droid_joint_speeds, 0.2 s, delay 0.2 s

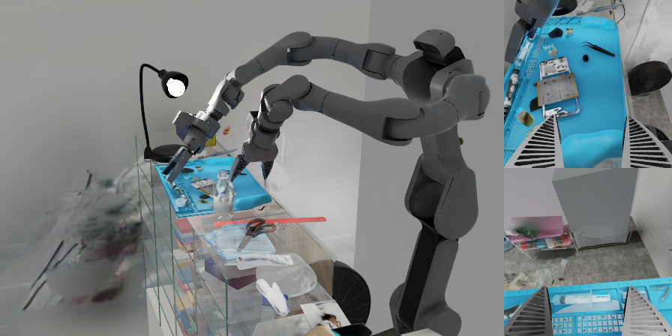R joints 36 -57 -123 -83 130 -24 -25, 745 -334 23, 65 5 -76, -11 -98 -16, 111. L joints -14 28 77 -88 -36 50 -58, 550 -108 74, 3 -56 -83, -100 2 -5, 98. Camera 1191 1560 768, -34 -87 -35, -93 36 0

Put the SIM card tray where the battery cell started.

[-0.05, 0.04, 0.04, -0.06, 0.18, 0.21, -0.27, 0.07, -0.24, 0.20, 0.26, -0.05, 0.25, -0.38, -0.51, 0.20]
